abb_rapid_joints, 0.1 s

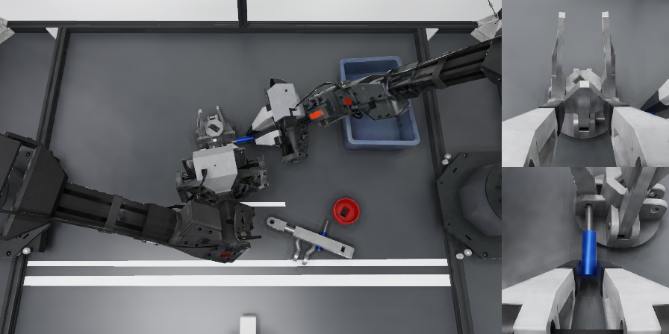R joints -31 27 34 -64 -33 27, 139 -8 26, -11 80 -59, 97 22 11, 11. L joints -11 36 3 56 89 -134, 97 56 90, 88 18 -44, 20 -98 0, 30. Camera -130 -14 704, 29 1 -96, 0 -100 -1
T_ROB_R: MoveAbsJ [-30.8,26.9,33.9,-63.7,-32.6,27.0], vmax, fine, tool0;
T_ROB_R: g_MoveTo 10.7;
T_ROB_L: MoveAbsJ [-11.2,36.4,2.6,55.9,89.2,-134.4], vmax, fine, tool0;
T_ROB_L: g_MoveTo 29.7;

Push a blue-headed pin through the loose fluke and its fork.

T_ROB_R: MoveAbsJ [-30.2,27.1,33.4,-63.2,-32.1,27.3], vmax, fine, tool0;
T_ROB_R: g_MoveTo 0.0;
T_ROB_L: g_MoveTo 0.3;
